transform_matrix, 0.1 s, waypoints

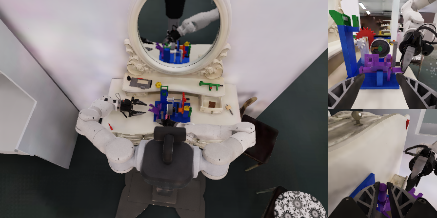R 339 73 49, 43 79 -44, 0 49 87, 14. L 405 171 86, -2 -99 -17, -100 2 1, 56. Camera -199 12 1242, 47 2 -88, 6 -100 1
right matrix: -0.905 0.005 0.426 0.339 0.375 0.485 0.790 0.073 -0.203 0.874 -0.441 0.049; gripper: 0.014
left matrix: 0.004 -1.000 -0.024 0.405 -0.170 0.023 -0.985 0.171 0.986 0.008 -0.169 0.086; gripper: 0.056

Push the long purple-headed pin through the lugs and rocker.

right matrix: -0.903 0.013 0.430 0.339 0.382 0.486 0.786 0.073 -0.198 0.874 -0.444 0.049; gripper: 0.000
left matrix: 0.004 -1.000 -0.010 0.407 -0.169 0.009 -0.986 0.173 0.986 0.005 -0.169 0.085; gripper: 0.055
